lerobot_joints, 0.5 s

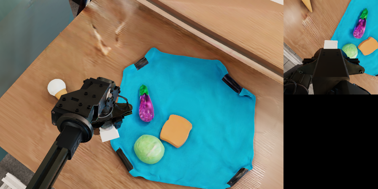R joints 19 -14 36 0 66 -37, 212 77 107, 0 0 -100, 83 -56 0, 30. Camera 85 -104 754, 31 24 -92, 61 -79 0
{"j1.pos": 19.3, "j2.pos": -13.8, "j3.pos": 36.2, "j4.pos": 0.3, "j5.pos": 65.7, "j6.pos": -36.7, "grip.pos": 53}

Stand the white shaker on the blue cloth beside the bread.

{"j1.pos": 4.2, "j2.pos": -11.1, "j3.pos": 33.2, "j4.pos": 1.1, "j5.pos": 65.5, "j6.pos": -48.9, "grip.pos": 30}
